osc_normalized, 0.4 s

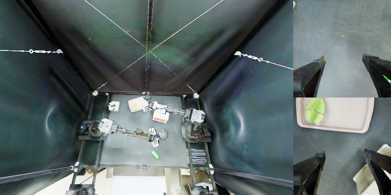R 209 -14 141, 33 28 -90, 48 -87 -10, 60. L -65 -109 104, 15 -46 -87, -97 -25 -3, 59. Camera -218 15 1241, 44 -2 -90, 2 -100 3

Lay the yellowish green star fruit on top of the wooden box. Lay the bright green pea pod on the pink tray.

[-0.035, 0.253, -0.065, -0.043, -0.111, -0.223, -1.00, -0.197, 0.033, 0.016, 0.102, -0.006, -0.339, -1.00]
